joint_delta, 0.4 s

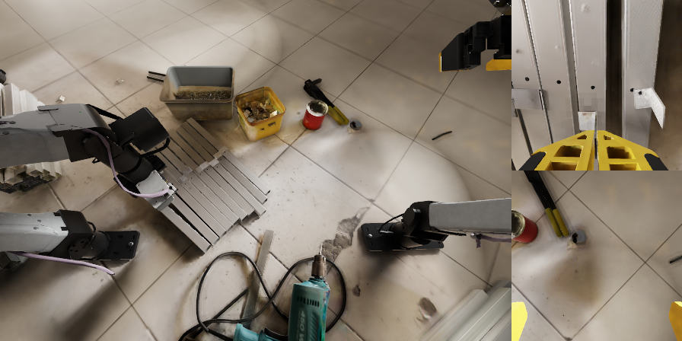R joints -12 76 99 -84 -6 -11, 272 -438 311, 49 1 -87, 2 -100 -1, 94. L joints -48 75 46 -59 0 86, 140 249 64, 3 -3 -100, -72 69 -4, 0. Camera -82 -4 559, 47 -2 -88, -3 -100 1

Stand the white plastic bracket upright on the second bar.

L497512504502509493499
